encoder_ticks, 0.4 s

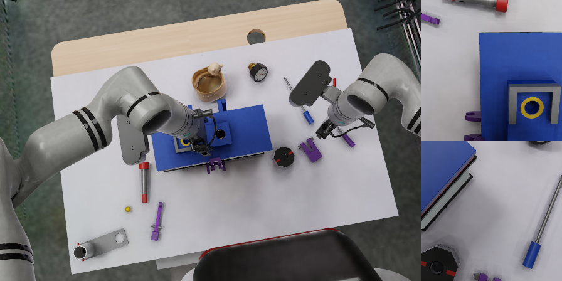R joints 35 92 -132 -75 52 73 -2, 307 -266 77, 3 -6 -100, 67 -74 7, 26. L joints -67 -96 149 72 -82 -56 207, 320 18 147, 1 -26 -97, 100 1 1, 57. Camera 155 35 984, 18 -3 -98, -17 -98 0
2450,3090,547,1193,2634,2882,2022,26,1282,956,3745,2865,1118,1411,4401,57

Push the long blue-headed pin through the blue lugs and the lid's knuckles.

2460,3149,595,1263,2593,2920,2245,26,1282,956,3745,2865,1118,1411,4401,57
